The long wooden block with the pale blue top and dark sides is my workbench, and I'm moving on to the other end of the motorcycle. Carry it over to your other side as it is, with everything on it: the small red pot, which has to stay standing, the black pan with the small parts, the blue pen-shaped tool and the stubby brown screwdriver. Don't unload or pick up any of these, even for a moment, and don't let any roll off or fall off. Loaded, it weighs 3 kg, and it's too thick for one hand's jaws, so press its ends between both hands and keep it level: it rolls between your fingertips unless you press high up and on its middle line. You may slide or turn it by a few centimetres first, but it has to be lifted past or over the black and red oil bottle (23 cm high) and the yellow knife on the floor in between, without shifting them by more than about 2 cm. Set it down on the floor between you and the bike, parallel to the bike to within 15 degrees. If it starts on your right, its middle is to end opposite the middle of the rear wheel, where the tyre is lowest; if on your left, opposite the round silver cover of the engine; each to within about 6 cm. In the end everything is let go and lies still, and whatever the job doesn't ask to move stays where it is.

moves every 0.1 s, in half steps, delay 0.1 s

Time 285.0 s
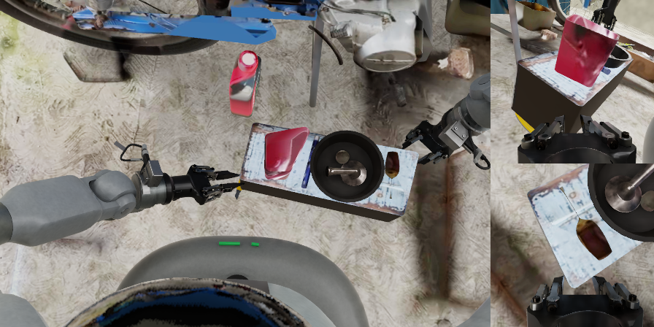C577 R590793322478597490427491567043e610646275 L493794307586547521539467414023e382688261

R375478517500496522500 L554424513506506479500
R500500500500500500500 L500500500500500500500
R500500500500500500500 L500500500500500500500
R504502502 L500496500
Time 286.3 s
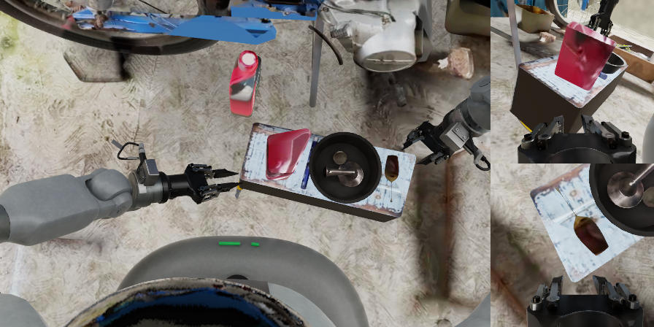C577 R592796322478597491427490568046e609648275 L492793307587545521538468413026e381688261

R498518502505500506500 L500510498502498502500
R496508500 L502506504
R492502497 L508502503
R485498495 L513498507
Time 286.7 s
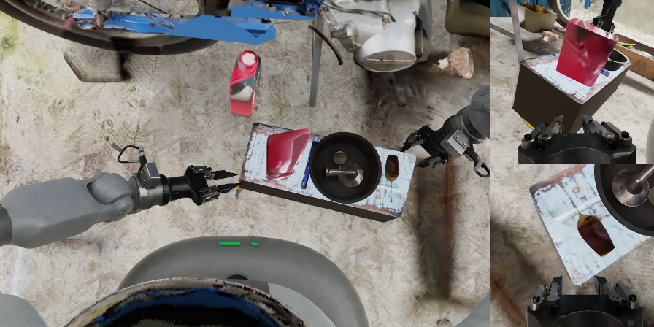C577 R591799322476597493427486567045e609651274 L492795307586546523539469413026e382689260

R483498494498500502500 L511496511502500498500
R487498493 L507494511
R485498491 L511492509
R481500490498498504500 L515488509
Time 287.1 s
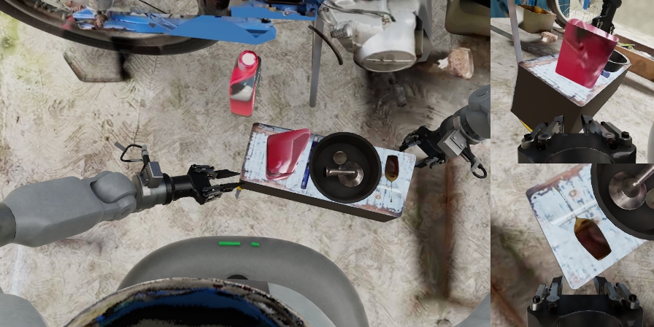C577 R590799322475597494428486568045e609651274 L494795307586545523539469413026e383689261

R477498494 L519486506
R474496497499498506500 L522484504502500496500
R474496497499498506500 L522482504501500494500
R474496497 L522484504
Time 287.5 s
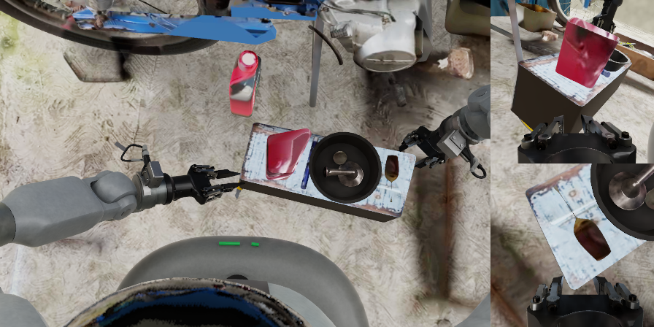C577 R590799322476597494428486568046e609650274 L494795307586546523539469413026e383689261

R474498497 L520484504
R474498497 L520484504
R474496497 L522484504
R474496497 L522484504
R474498497 L520484504
R474498497 L520484504
R474496497 L522484504
R474496497 L522484504
R474498497 L520484504
R474498497 L520484504
R474496497 L520484504
R474496497 L520484504
R450494499499498510492 L540472500501502492493
R426492501499496514492 L558462496503504488493
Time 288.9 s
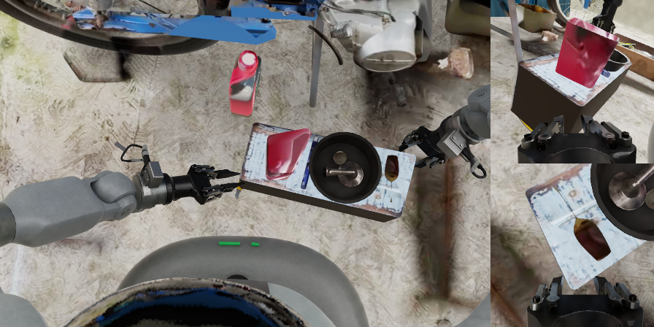C577 R590799322476597494428486568046e609650274 L494795307586546523539469413026e383689261

R420488502499496514493 L566452497503504486493
R412484505500496516490 L574444499504506483490
R410480505500496518490 L578436500504506483490
R406474505500496520490 L582428500504506481490
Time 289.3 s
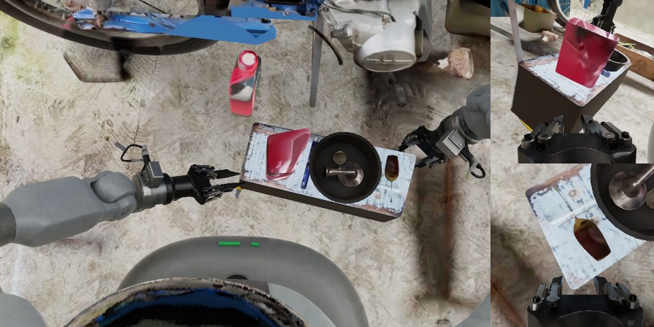C577 R590799322477597494427487568045e609650274 L494795307586546523539469413026e383689261

R406470505500496520490 L580426500504506481490
R406468507500496520490 L578424500504506481490
R402468508500496520490 L574420499504506480504
R400468506500496520490 L570420499506506479500
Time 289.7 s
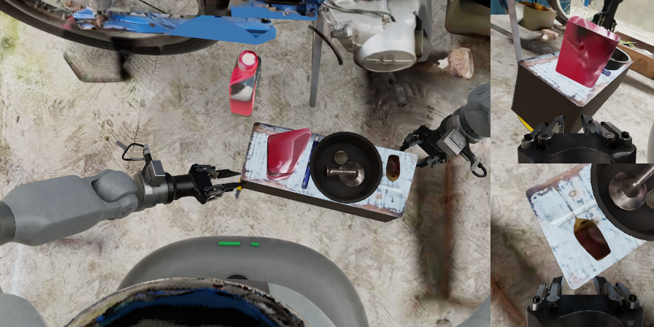C577 R590797322478597493427488567045e610649274 L494795307585547522540469413026e383689261

R396472506500496520490 L568422501506506479490
R396474506500496520490 L566422501506506479490
R394476507500496520490 L564422502506506479504
R398476508500496520504 L577408506507506473500e507498511
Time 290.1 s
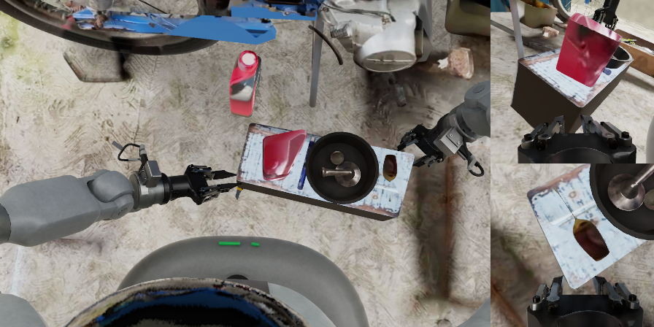C577 R587796321477597493427488567043e610648274 L491795307584549522540469414024e381688261

R405478512502496518500 L573414511506504475500
R397478510500496520500 L567418507506506477500
R392478509500496520500 L563424504506506479500
R392476509500496520500 L563426504506506479500
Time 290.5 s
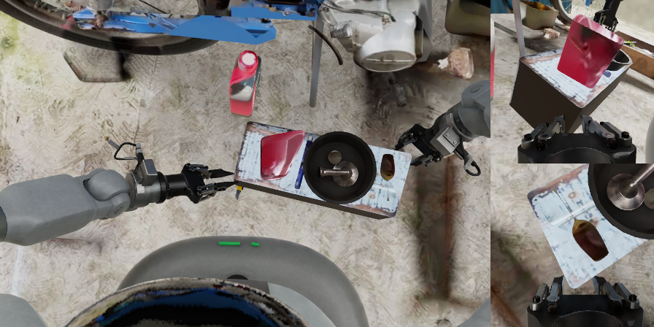C577 R586796322477597493427488568043e610647274 L490794307585548522540469414024e380687261

R392476509500494520500 L563426504506506479500
R391476511500494520500 L561426504506506479500
R389476511500496520500 L561426506506506479500
R391474511500496520500 L561426506506506479500
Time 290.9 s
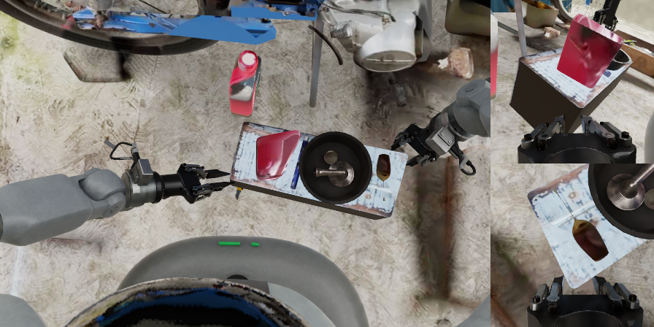C577 R584796321478597493427488568043e609647275 L487794307585549521540469414024e379686260

R391474513500494520500 L563426506506506479500
R391474513502494520500 L561428506506506479500
R389474511502494520500 L561428508506506479500
R391474511500496520500 L561428508506506479500
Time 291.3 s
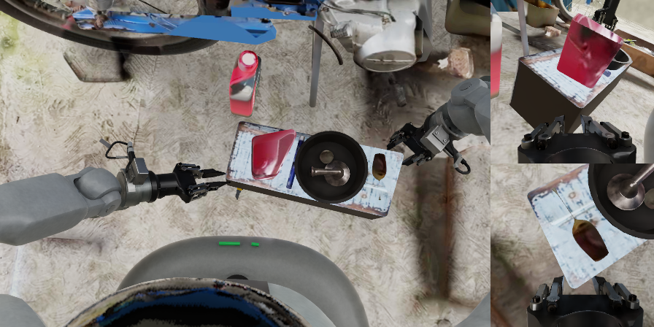C577 R581796322478597493427489568043e609647276 L485794307585549521540468414024e378685260

R389474511500496520500 L561428508506506479500
R387474511500494520500 L559430508508506481500
R387474511502494520500 L559432508508506481500
R387472511502494522500 L559432508506506479500
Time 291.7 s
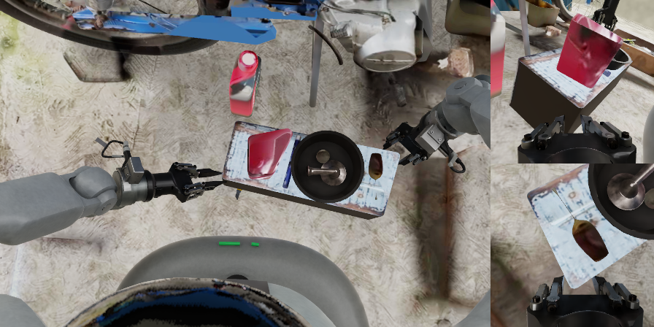C577 R579795322478597492427489568043e608647277 L483794308584549521540468414024e377684260

R388472509500494522500 L559430508506506479500
R386472509500494520500 L557432510506506481500
R384472510500496520500 L558432512508506481500
R386474509500496520500 L559432510506506481500
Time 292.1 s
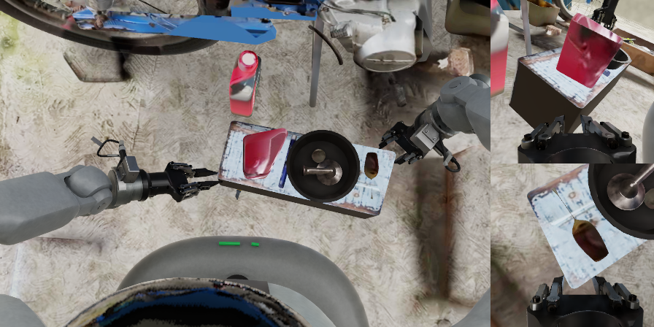C577 R577795322478597492427489567043e607647277 L480793308584550520539468414024e377683259

R388474507500494522500 L559434508506506479500
R386472509500494522500 L557434508506506479500
R386472507500494522500 L557434510506506481500
R384472508500494520500 L557436510506504481500
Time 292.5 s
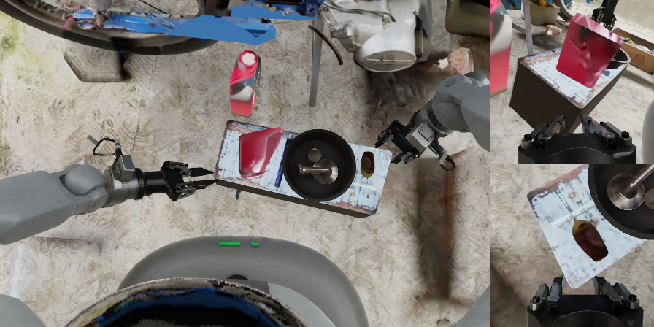C577 R575795323478597492427489567043e607647278 L478793308585550520539468414024e376682259

R386472507500496520500 L557436510506504481500
R386472507500496520500 L557436510506506481500
R386472507500494522500 L557436510506506481500
R386472509500494522500 L558436512506506481500
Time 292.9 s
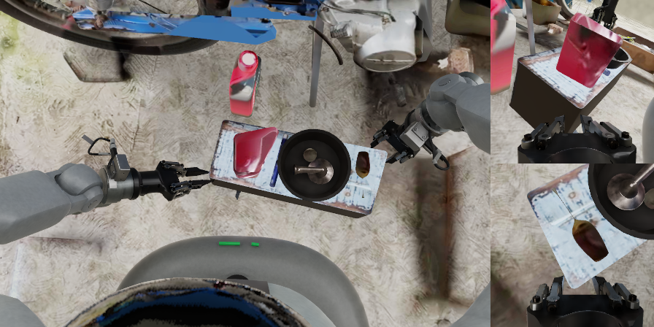C577 R572795323478597491427490567043e606647279 L475793308584550520539468414023e375681259

R386472507500494520500 L558436512506506481500
R386472507500494520500 L558436512506504481500
R386472507500494520500 L558436512506504481500
R386472505500496522500 L560436512506504481500
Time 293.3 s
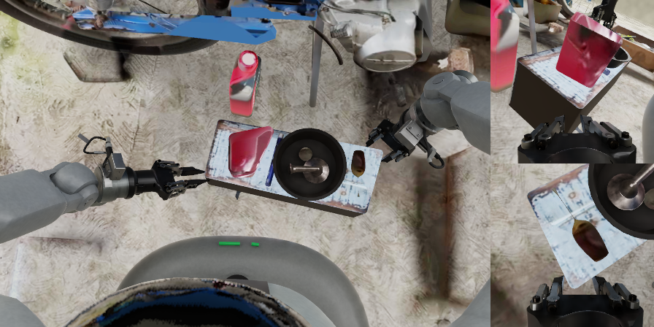C577 R569795323478597491427490567043e605647280 L473793308584551519539468414023e374680259

R386472505500496522500 L560436512506506479500
R386470505500496520500 L560436512506506479500
R386470505500494520500 L558438514508506481500
R386470507500494520500 L560436514508504481500
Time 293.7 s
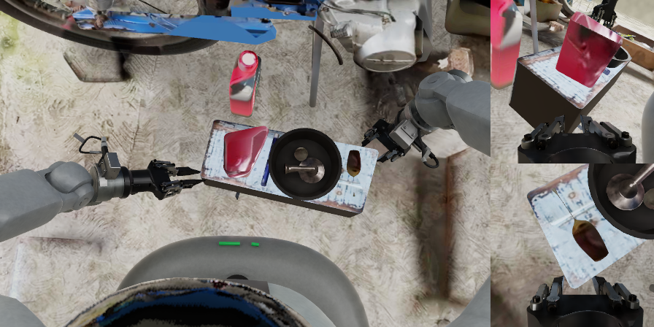C577 R567795323478597491427490567043e604647280 L470793308584551519539467414023e374680258

R386470507500494522500 L560436514508506481500
R386470505500494522500 L558436514508506481500
R386470505500496520500 L558436514508506481500
R386472503500496520500 L558438514506506481500
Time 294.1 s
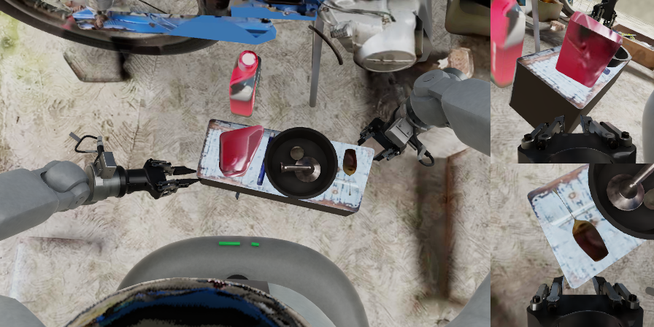C577 R564794324478597491427490567043e603647281 L468793308584552519539468414023e373679258

R386470505500494520500 L560438514506506481500
R386470505500494522500 L560438514506504481500
R386470505500494522500 L558438514506504481500
R386470503500494520500 L558438514506506479500
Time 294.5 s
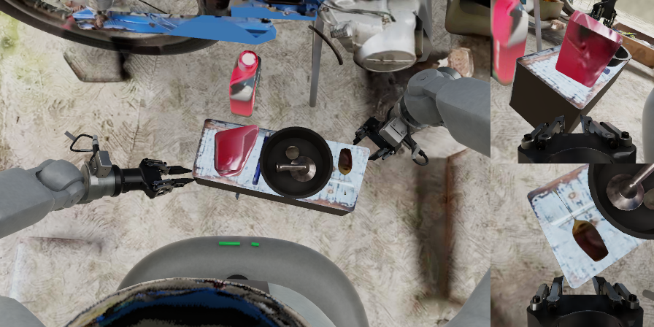C577 R562794324478597491426490567043e602647282 L465793309583552518539467414023e372678258

R386470503500494520500 L560440514508506481500
R388470503500496520500 L560440516508504481500
R388470503500496520500 L560438518508504481500
R388470503500494520500 L560438516508504481500
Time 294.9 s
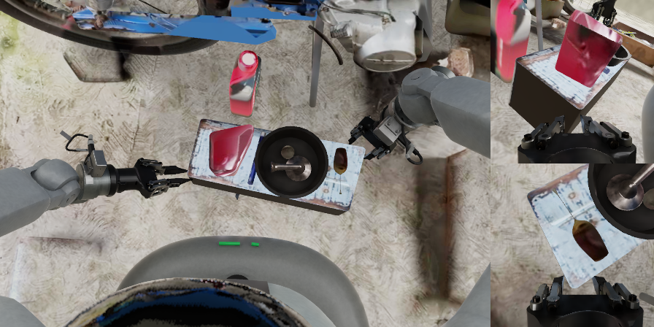C577 R559794324479597491426490567043e601647283 L463793309583553518539467414023e372678257

R386470503500494520500 L558438516508506481500
R388470503500494520500 L560440516506506479500
R388470501498494522500 L560440518506506479500
R388468501498496522500 L560440520508504481500
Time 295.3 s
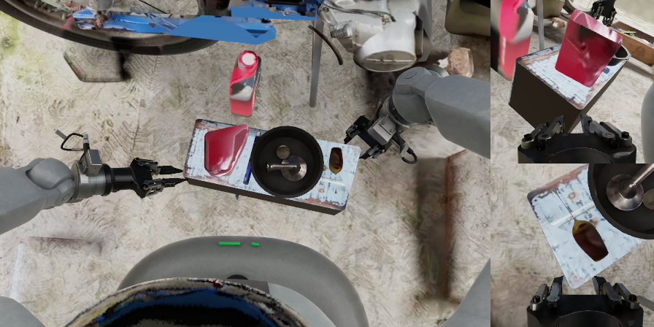C577 R557794325479597490426490567043e600647284 L460794308583553517539467414023e371677257

R388470503500496520500 L560440520508504481500
R388472503500494520500 L560440520508504481500
R388472501500494520500 L560440520508506481500
R387474499500494520500 L560442520508506481500
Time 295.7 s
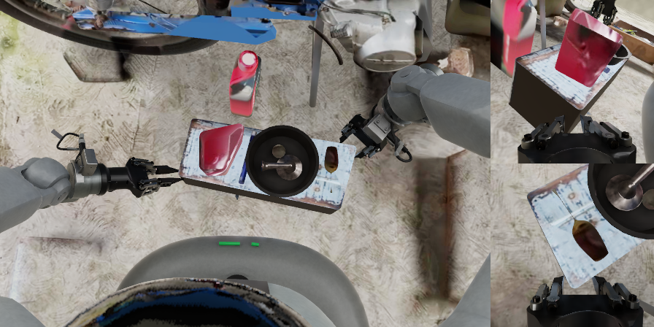C577 R554794325478597490426490567043e599647284 L458794309583553517539467414023e371677257

R389476499498496520500 L562444520508504481500
R391478499498496522500 L564444520508504481500
R393478499500494522500 L568446517508504481500
R392478501500494522500 L566450517508504481500
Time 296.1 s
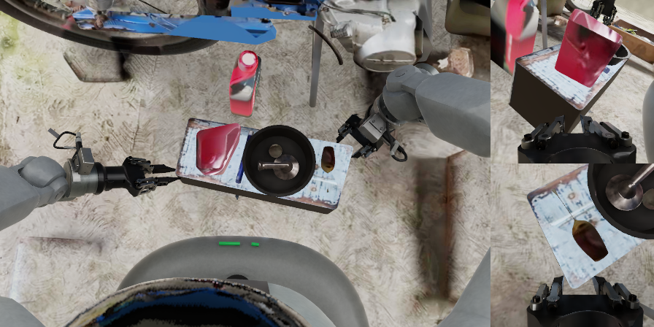C577 R553795325479597490426491567043e598648285 L456794309583553517539467414023e371677257

R392480501500494522500 L566452517506504481500
R393480499500494522500 L568456517506504481500
R405482499500494520500 L556466515505502485500
R415486498500496518500 L543474512505502489500
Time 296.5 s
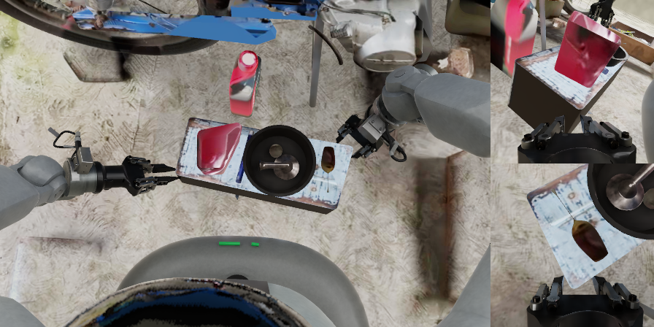C577 R553795325479597490426491567043e598649285 L456794309584552517538467414023e371677257

R423488498500496516500 L537480510503500492500
R423488498500496516500 L537480510503500492500
R429488497499496514500 L531482511503500492500
R436488498499496514500 L525484512503500494500
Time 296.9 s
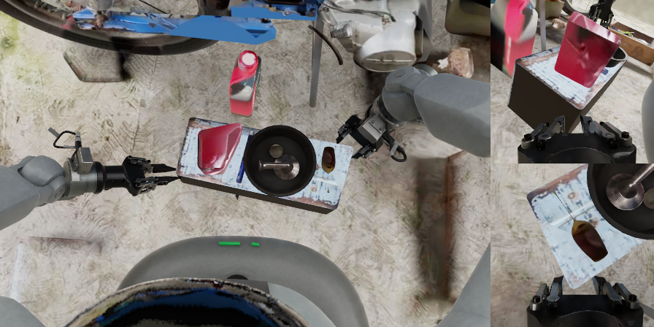C577 R553796325479597490426491567043e597649285 L456794309584552517538467413023e372677257

R440490498499496514500 L521488512
R445492497499496512500 L517490512502498496500
R449492497501498510500 L511492513
R455494496501498510500 L507494513502498498500
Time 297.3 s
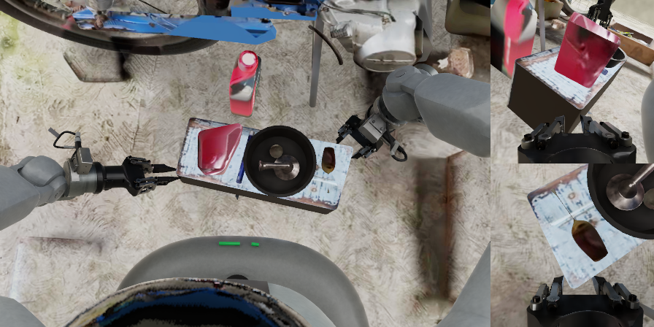C577 R553796325478597489426491567043e597649285 L456794309584551517537467413023e372678257

R453494497501498510500 L507492513
R454492499499498510500 L509492513
R454492499499498510500 L507492513
R454492499501498510500 L507492513
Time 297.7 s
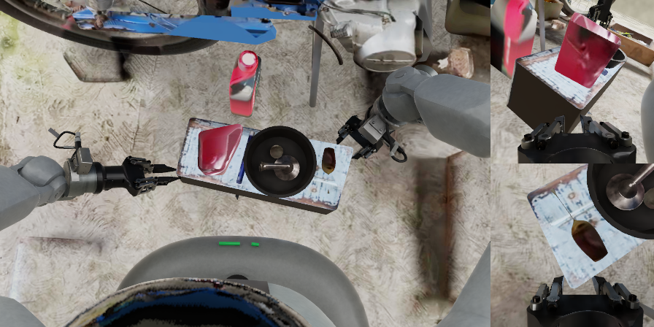C577 R553796325478597489426491567043e597649285 L457794309584551517537467413023e372678257

R452490499501498510500 L507492513
R452490499501498510500 L507492513
R452490499501498510500 L507492513
R452490501501498510500 L507492513
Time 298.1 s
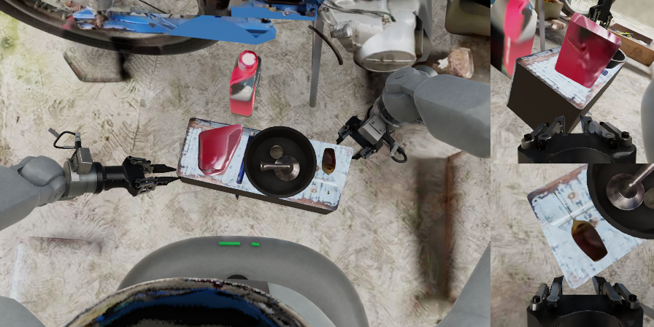C577 R553797325479597489426491567043e597649285 L457794309584551517537467413023e372678257

R452490501499496510500 L507492513
R452490501499496510500 L507492513
R452490501501498510500 L508492515
R452490501501498510500 L508492515
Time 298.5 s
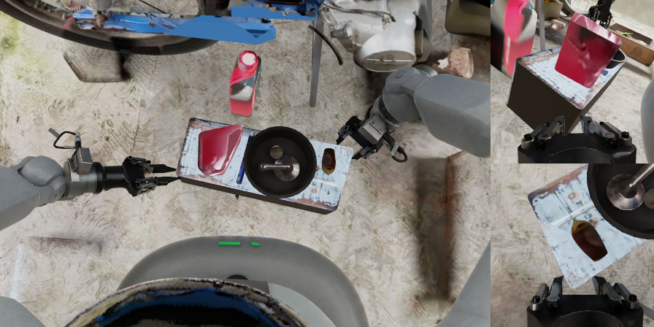C577 R553797325479597489426491567043e597649285 L456794309584551516537467413023e372678257

R452490501501498510500 L508492515
R500500500500500500500 L500500500500500500500
hold
R494498501
R492498501
R492498501
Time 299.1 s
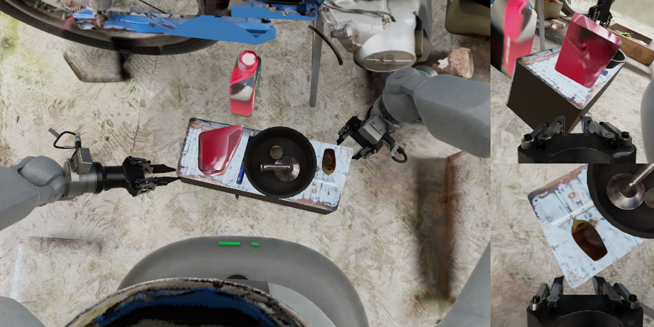C577 R553797325479597489426491567042e597649285 L457794309584551516537467413023e372678257

R464496498501498508500 L526490503502500496500
R435492496501496514500 L551480505501502494500
R421486496500496516500 L565470506503502490500
R407480495500496520500 L579460506505504485500
R401472496500496520500 L583452508504504483500
R397464498500496520500 L585444510504504483500
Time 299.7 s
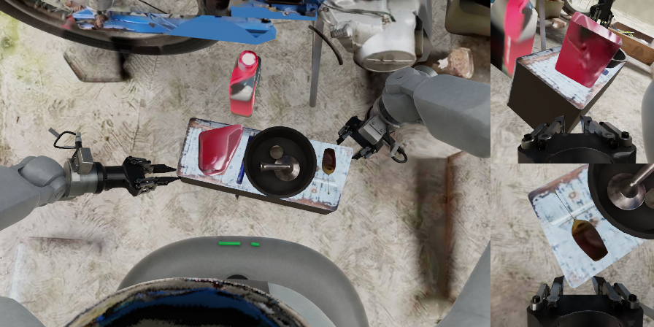C577 R553797325479597489426491566042e597649285 L457794309584552517538467414023e371677257

R397460498500496522500 L583440510504504483500
R397460498500496522500 L583436510506506483500
R397460498500496522500 L579434510506506481500
R396458500498496522500 L577432510506506479500
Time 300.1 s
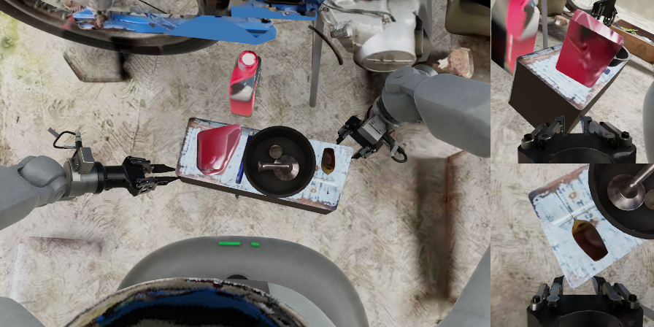C577 R553795325479597490426491566042e597648285 L456794309582554517539467414023e371676257

R391458499498496522500 L573432511506506481500
R390460501500496522500 L571432511506506481500
R387462499500496522500 L569436509506506481500
R385464497500496522500 L569440507506506481500
